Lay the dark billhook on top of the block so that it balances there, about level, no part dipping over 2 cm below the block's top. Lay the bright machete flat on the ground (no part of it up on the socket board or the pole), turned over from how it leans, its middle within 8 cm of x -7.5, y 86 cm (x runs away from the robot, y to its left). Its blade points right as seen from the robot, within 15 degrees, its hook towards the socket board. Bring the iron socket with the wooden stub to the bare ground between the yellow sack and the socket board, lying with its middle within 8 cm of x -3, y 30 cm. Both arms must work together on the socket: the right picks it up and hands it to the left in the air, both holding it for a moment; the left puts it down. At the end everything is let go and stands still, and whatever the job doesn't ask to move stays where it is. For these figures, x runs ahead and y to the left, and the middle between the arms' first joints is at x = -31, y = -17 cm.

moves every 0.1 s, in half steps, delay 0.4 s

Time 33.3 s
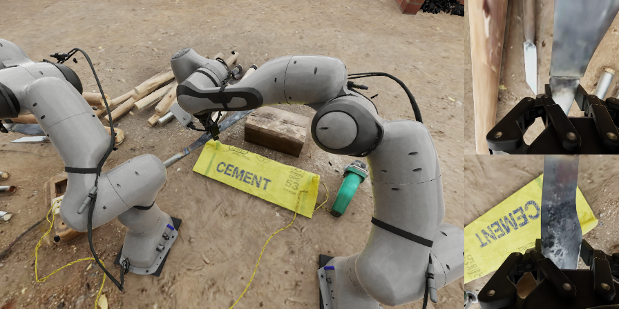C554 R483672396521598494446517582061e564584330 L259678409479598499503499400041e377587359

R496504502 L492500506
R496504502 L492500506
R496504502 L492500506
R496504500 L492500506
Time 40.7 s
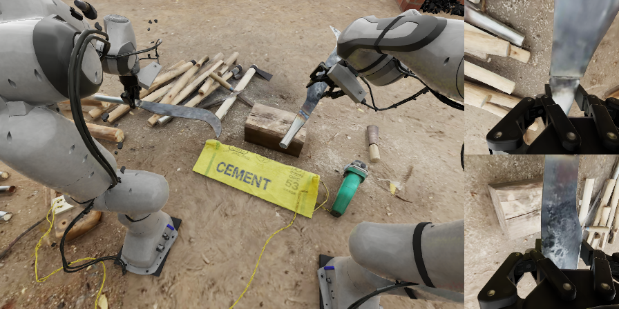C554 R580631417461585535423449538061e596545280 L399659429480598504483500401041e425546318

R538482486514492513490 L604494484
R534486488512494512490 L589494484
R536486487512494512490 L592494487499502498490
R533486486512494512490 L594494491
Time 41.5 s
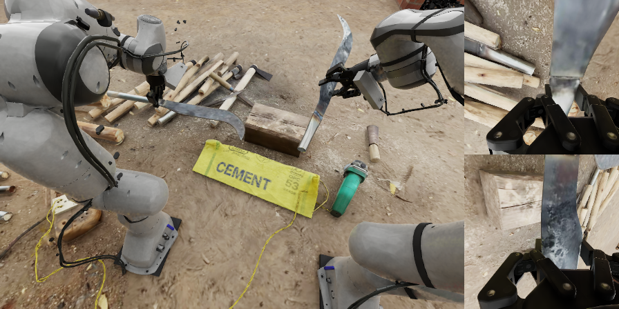C554 R589628416446573540427435519061e598545279 L423659431480598506479501402041e428546318

R529488481511492517490 L598500502
R527492487510496513490 L585500501496502500490
R528494488510496513490 L587500500
R525494487509494516490 L591500501496502500490
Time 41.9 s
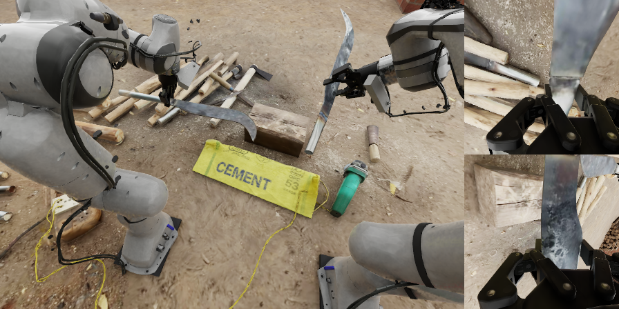C554 R591626415438567542430429510061e600545279 L436659431480598506477502403041e430546319

R524494485510492518490 L598500502
R524498490507496517490 L584500499
R527498491509496516490 L587500500496502502490
R527496491510494518490 L589502500
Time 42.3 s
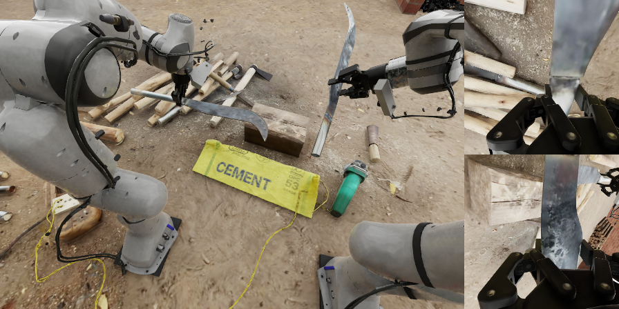C554 R593624413432560542434425500061e601545279 L448659433481598507475502403041e432547322

R526494489510492520490 L598502500496502502490
R526496494507494517490 L584500497
R526494495507494517490 L586502498496502502490
R524492496507492517490 L589504500
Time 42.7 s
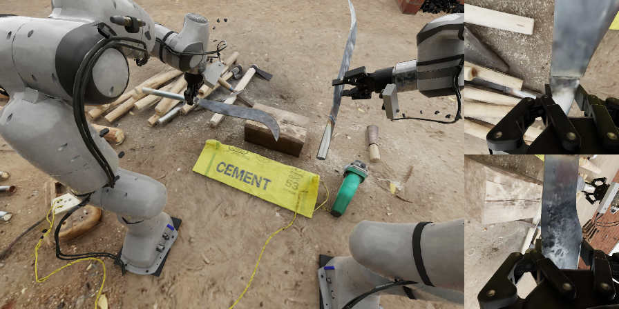C554 R595623411425552541440421491061e602545280 L460659435481598507474502404041e435547326

R524490496509492520490 L598504500494502502490
R525492498505494517490 L582504498
R527494497505494517490 L586506498
R527492497508492518490 L588508498496502502490
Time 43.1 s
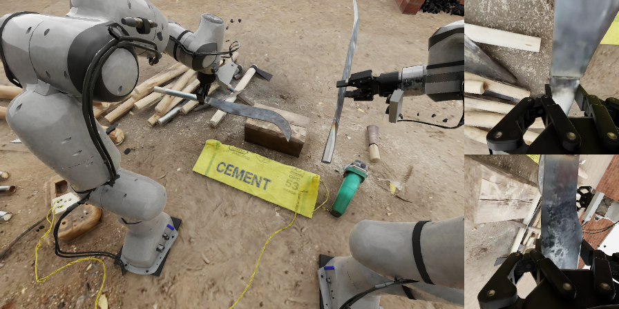C554 R597622408420545539446418482061e604545281 L472660436481598508472503404041e438548330

R526490495509490520490 L597508498
R523492499506494519490 L581506496
R525494498506494519490 L583508496
R524492496506492519490 L586510498497502503490
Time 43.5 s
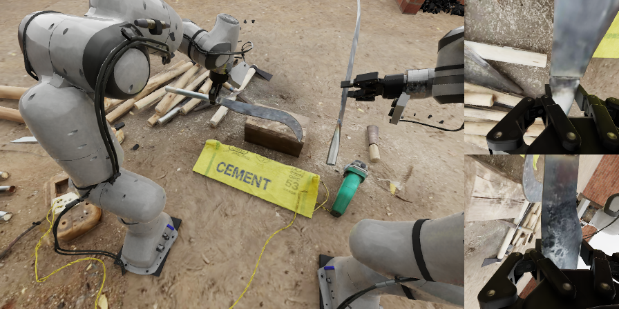C554 R598620406415537536452416473061e607546284 L484660437482598508470502405041e442550335

R526490494507490521490 L593512500
R524494496503492518490 L577510498
R524494496504492520490 L580512499498502505490
R524494496505490522490 L582514500498502505490
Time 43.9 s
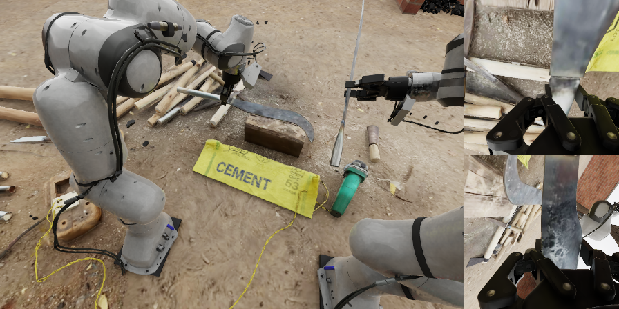C554 R600619405410529533460416464061e610547288 L496662438483598508469502405041e446553340

R526490494507488523490 L591514501498502505490
R524494496504492520490 L575512499498502505490
R526494495504492520490 L580514499498502505490
R526492494504490520490 L582516500499502507490
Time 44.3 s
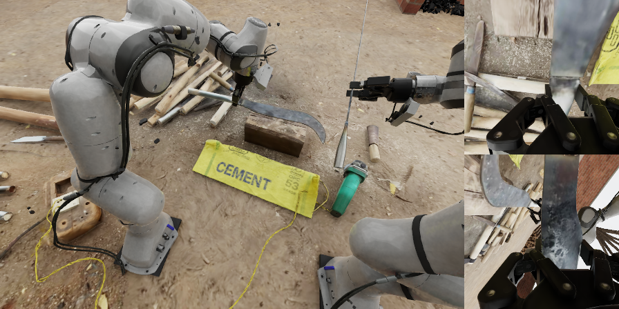C554 R602617403406521528468416457061e613548292 L508664439484598508468502405041e450556345

R524490490505488522490 L587518500499502507490
R523492493503490518490 L577516498500502506490
R524496494501492517490 L573516498
R522496495501492517490 L561514496
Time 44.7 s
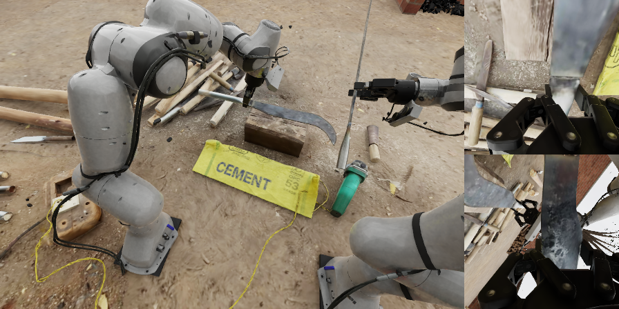C554 R604616402404513523477417449061e616550296 L520666440484598507467502406041e456561350

R519496494498494516490 L552510495498500505490
R517496495497494514490 L544508497
R518498497497496514490 L539506494
R516498496497496512490 L532504493
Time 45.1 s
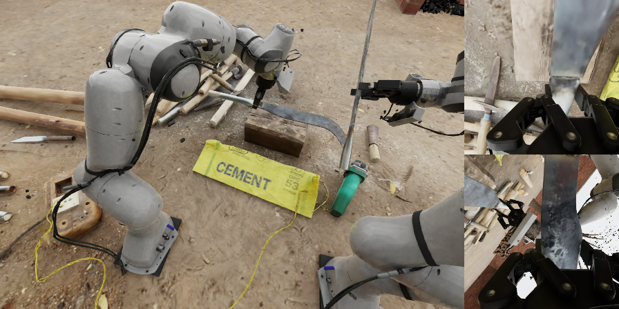C554 R605615400402506518485419443061e619552300 L531669440484598508466502406041e462566354

R516498496497496512490 L528504490500502506490
R514498496494498511490 L528502488500502506490
R514498496494498511490 L525502487500502506490
R514498496494498511490 L525502487
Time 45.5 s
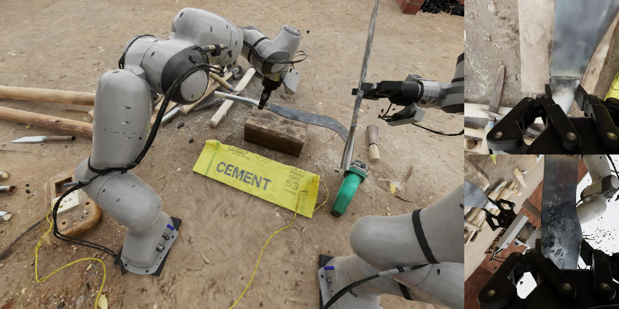C554 R607614399401502514490421440061e621554302 L537671441484598507466501406041e465570356

R514498496493498509490 L519500488
R512500497493500509490 L512500488
R512500497490500508490 L508498488
R509500496490500508490 L505498487
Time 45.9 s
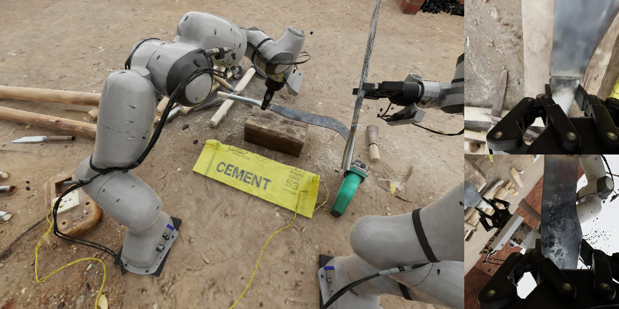C554 R607614399401500513492422438061e622555304 L540672442484598507465501406041e467572357

R509500496490500508490 L505496485
R508500499490500508490 L505496487
R507500501492500506490 L505498491
R502498504494500502490 L502500495
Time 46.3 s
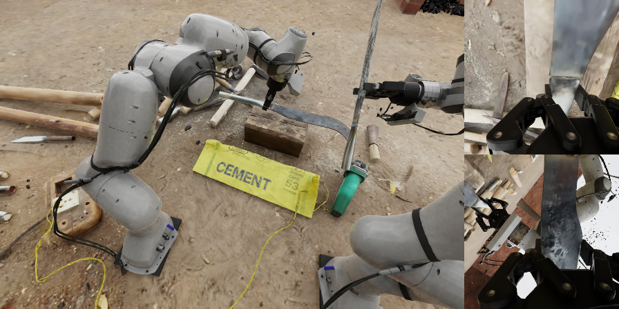C554 R608614399401499512494422437061e623555304 L542672442484598507465501406041e468573358

R497498503
R496496502 L496502502
R496498500 L497502503
hold
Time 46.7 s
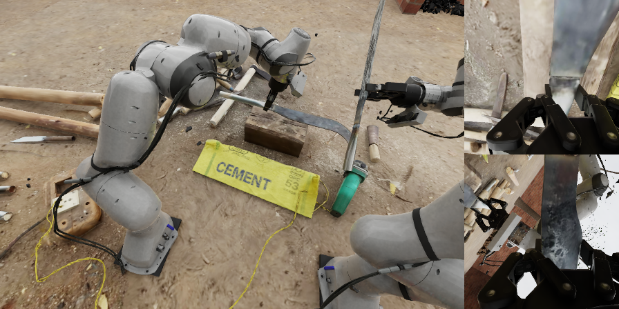C554 R609614398401496512496420440061e624556305 L543672440481598508465501406041e469573357

hold
hold
hold
hold
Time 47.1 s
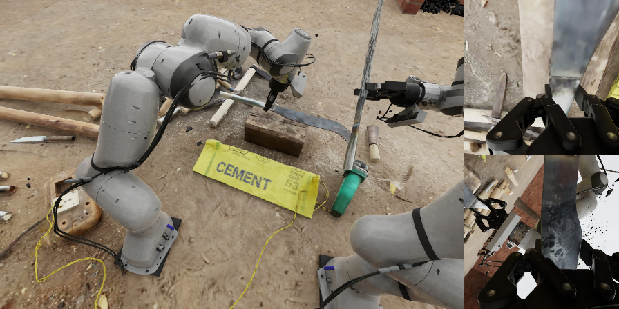C554 R609614399401496511497420441061e624556305 L543672440481598508465500406041e469573357

hold
hold
hold
L498522496
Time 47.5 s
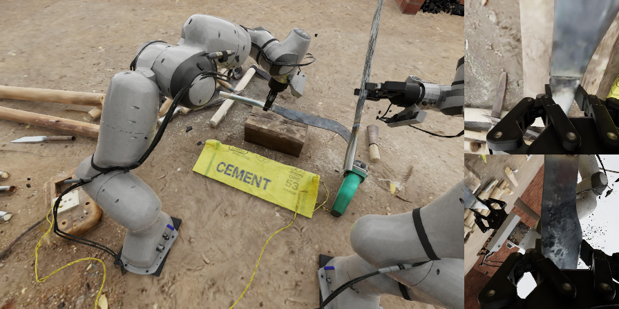C554 R609614399401496512497420441061e624556305 L542672440481598508465500406041e469574358

L498544494
L498552494
L498556496
L499546498
L497534499
L497518499
L497508499
L497502499
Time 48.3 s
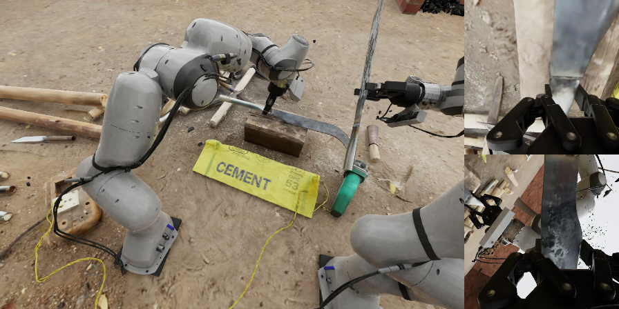C554 R609614399401496512497420441061e624556305 L542678440480598506465499406041e470575359

hold
L497502499504498498522
L497502499504498498522
L497502497504498498522
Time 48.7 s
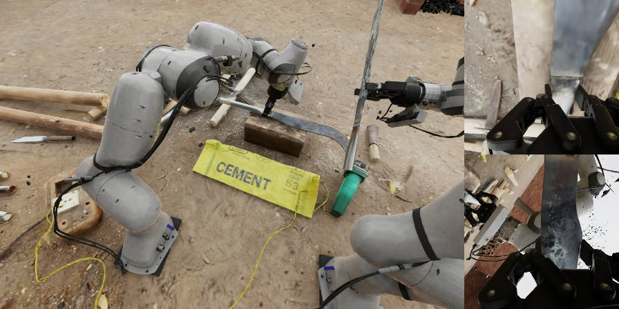C554 R609613399401496512496420441061e624556305 L542681440480598506465499407041e471577360

L492506492502498499514
L491514489
L491520489
L494516490
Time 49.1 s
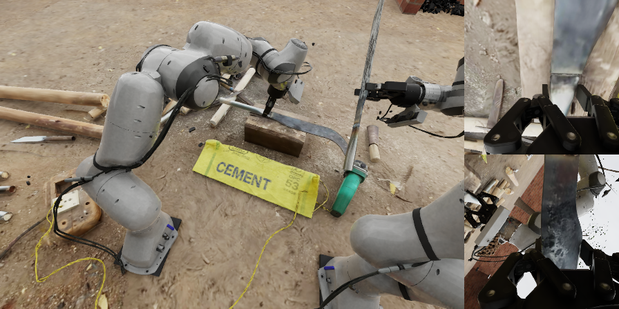C554 R609614399401496512496419441061e624556305 L543680441481598507465500406053e471576360

L498510494
hold
hold
L503496501
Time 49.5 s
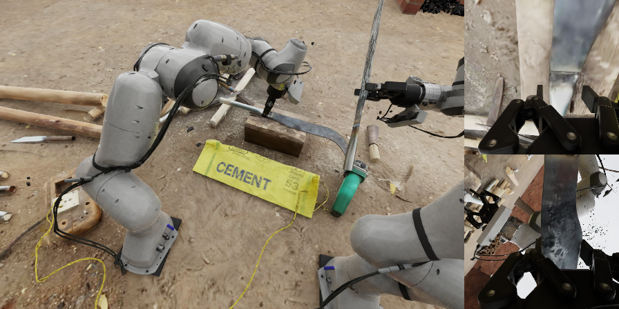C554 R609614399401496512496420441061e624556305 L542681440481598508466501406063e470575359

L503496501
R486500504 L500468500
R474502505 L498440501
R462502507 L495414498496500500500
R466500506 L492422497
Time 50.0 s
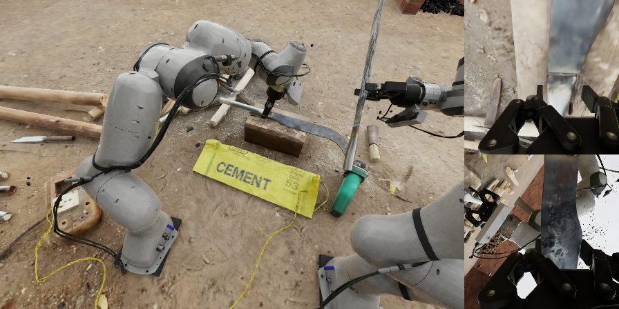C554 R609614399401496512496420441061e624556305 L542682440481598508466501406063e470575359

R457498507 L488418488485494491500
R452496509 L487418479478490483500
R457496512 L486436482478490483500
R450494515500504504490 L483446479473488477500
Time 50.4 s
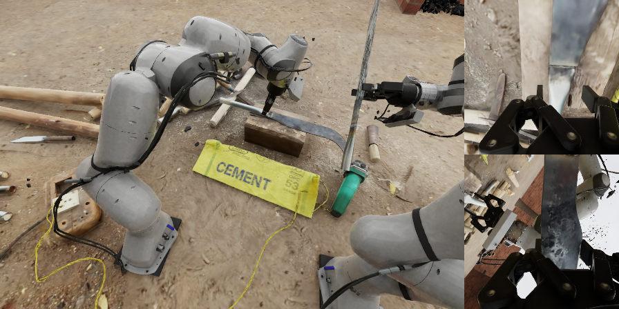C554 R606615399401497511496420441061e623556305 L542674440482598509466503406063e469573357

R443494515500504506490 L485458469471486471500
R436494518500506506490 L484466461466484465500
R432494518500504504490 L480468457463482464500
R429494517502504504490 L479466455464482461505
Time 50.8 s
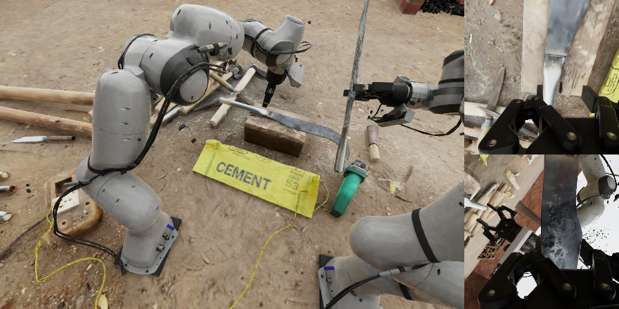C554 R599616400401498510495420441061e620555304 L540663439489599502473499404063e464568355

R429494517 L481464454464480461505
R431492516502504504490 L482462453466482460500
R432492518500506504490 L484460452467482462500
R433492517500506504490 L486460452468482461500
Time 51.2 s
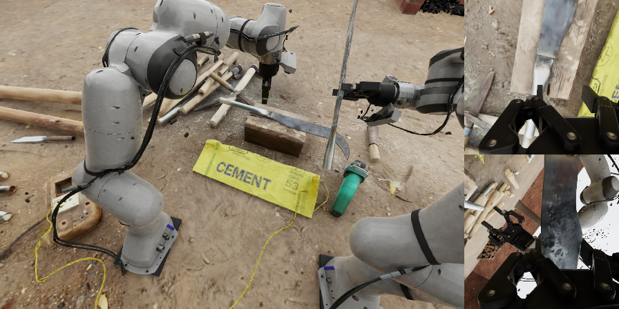C554 R590616401401498510496419441061e618554303 L538657436507599487483488402063e458564354

R433492517500504504490 L486458452468482459500
R433492517 L485458450468482459500
R434492519 L484456452468482459500
R432492520502504504490 L484454452468482459504
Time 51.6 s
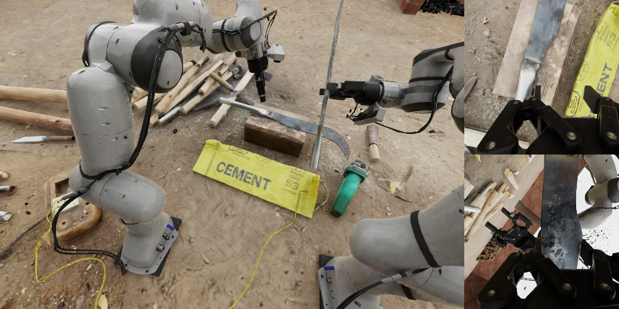C554 R579617403401498510496419441061e614552303 L536652431528592474493475404067e451560352

R432492520502504504490 L487454453470482459500
R432492520502504504490 L487452453470482459505
R434490519502504504490 L487452453471482456500
R434490519502504504490 L488450455471480456500
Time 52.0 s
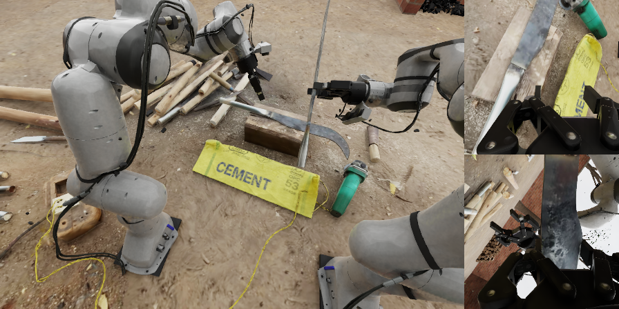C554 R568618405401498510496419441061e611552302 L533647426549580465499460408067e445557349

R435490521502504504490 L487450458471480456500
R433490522502504504490 L485448459471480458500
R433490522500504506490 L486446461473480457500
R433490522500504506490 L486446461473478457500
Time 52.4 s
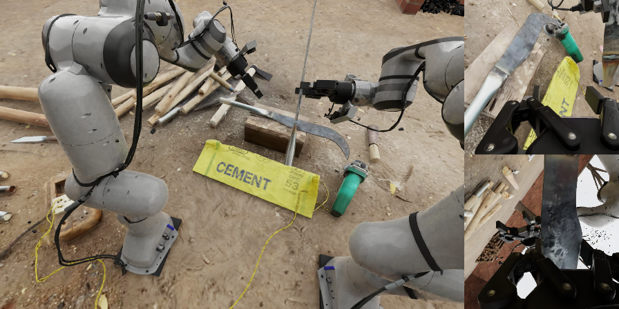C554 R558619406401498510495419441061e609551303 L531641421568562461501445416072e441554346

R433492522500504506490 L484444463475478456500
R454492519 L489456470483486466500
R458492520 L489458474487486469505
R464492522 L493456477487488469505
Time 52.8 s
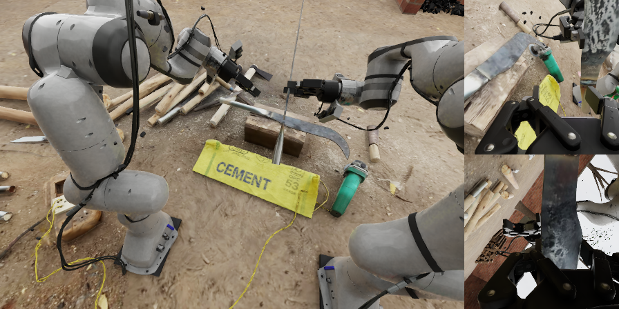C554 R547619408401498511495419441061e606551303 L529636416583541462500432427072e438552342

R464492524502504504490 L493454479487488469500
R473490522 L494462485492492475500
R473490522 L495464489493492479500
R474488522502502506490 L496464491496492480500
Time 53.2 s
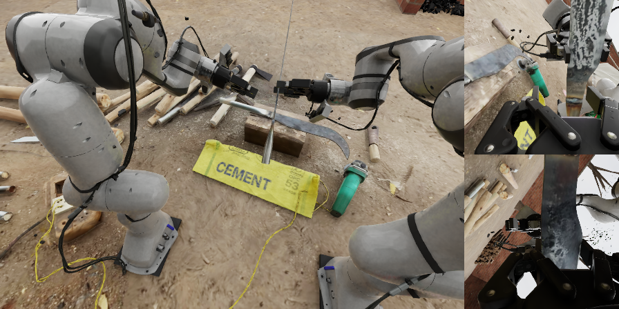C554 R539619409401498511495419441061e604551303 L527632412591524467497424435076e436551338

R477488523502502506490 L497464493496492480500
R477488523500502506490 L496464491496494480500
R478490525500502506490 L496464491496494480500
R477490527500502506490 L497466493498494479500
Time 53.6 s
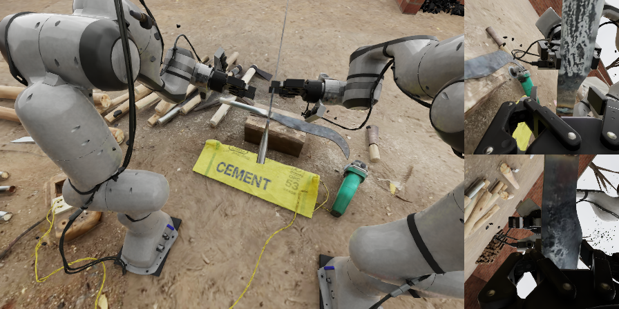C554 R535620409401499511494419441061e603551303 L526629410595514471494419441078e435550336

R479490526500502506490 L498468494499494481500
R485490526500502506490 L499470498500496485500
R489490526500502506490 L500472500503498486500
R494488526500502506490 L501474502503500488500
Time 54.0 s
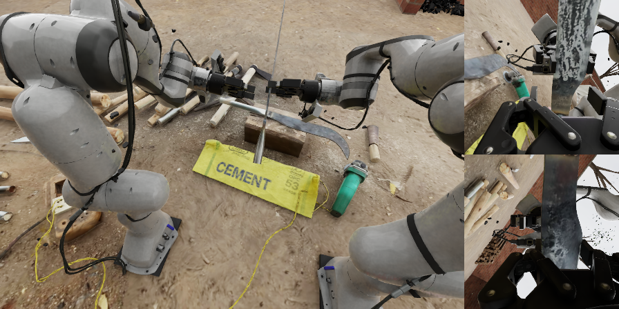C554 R532620409401499511494419441061e602551303 L525628408596507474492417445078e435549334

R496488526500502506490 L502474504506500489500
R496488526500502506490 L502476504506500489500
R496488526500502506490 L502476504506500489500
R495490524502502506490 L502480504503500492500
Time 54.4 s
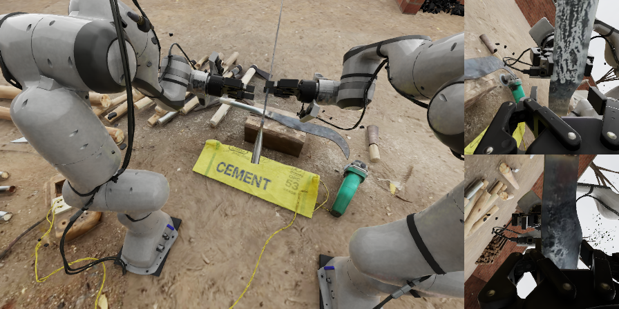C554 R530620409401499511494419441061e602551304 L525627407597504476490416447078e434549333

R496494517 L502488504
R498498510 L503494501
L503496501
L503498501
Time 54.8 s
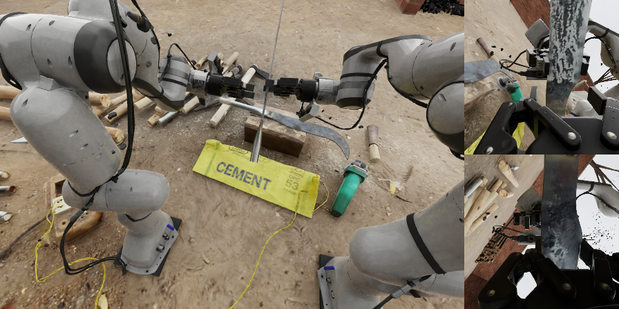C554 R530619411401498512495419441061e602552304 L524625408597501477488417445078e434549333

hold
R501498497
R501498497
R501498497
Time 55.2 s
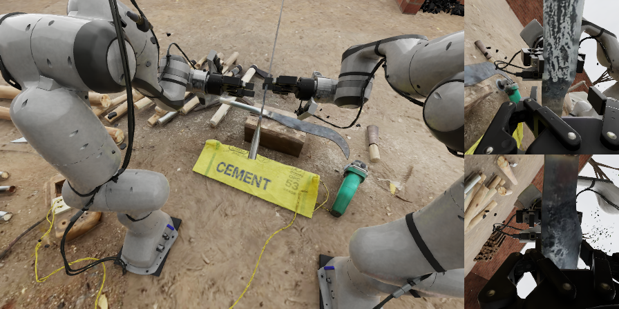C554 R530619413401496513496420441061e602553306 L524624408597499477486418445078e434549333

R501498497
R501498497
R501498497
R501498497
R501498497 L521504498501500497500
R503498497 L538504497503500497500
R503498497 L546506496505500496500
R501498497 L548510495
R500498496 L543514499
R500498496 L538514502
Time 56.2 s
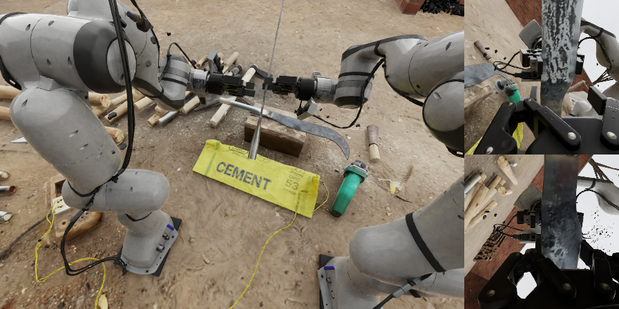C554 R529619413401496513496420440061e602553306 L525623408597499477486418445078e434549333

R500498496 L530514505
R500498496 L526516506
R500498496 L526516506
L526516506
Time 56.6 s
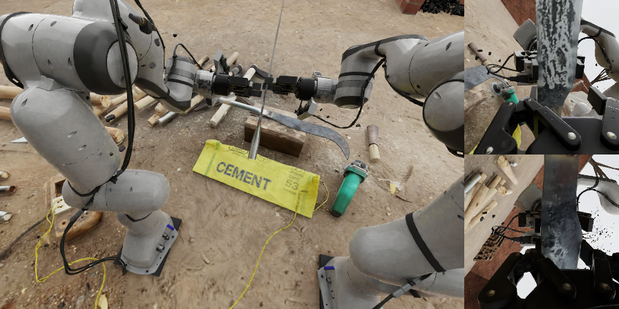C554 R530619413401496513496420440061e602553306 L531622406597497476484419444078e436549333

L528516505
L528516505
L522516506
L516516506
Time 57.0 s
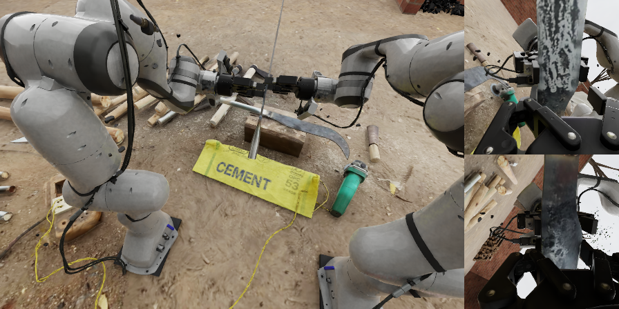C554 R530619413401496513496420440061e602552306 L534622405597497476484419444078e436549333

L512516508
L510516509
L510516509
L510516509
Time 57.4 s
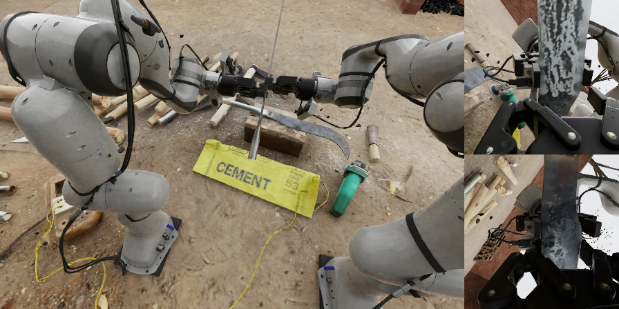C554 R530619412401496513495420440061e602552306 L536622404597497476483419444078e437549333

L509512507502498499460
L507508506502498499460
L502504504500500500460
L499502503500500500460
L497502503500500500460
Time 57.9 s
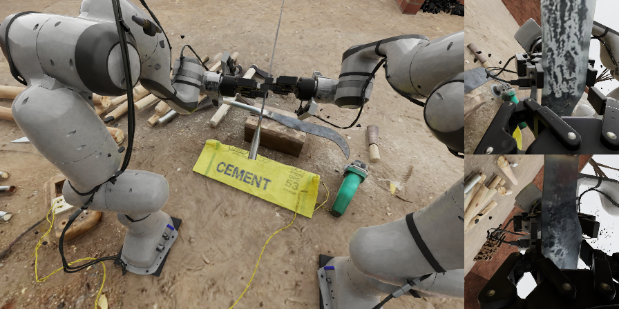C554 R530619412401496513495420440061e602552305 L537623405597498476484419443076e437549334

L497502503500500500460
L497502503500500500460
L497502503
L497502503
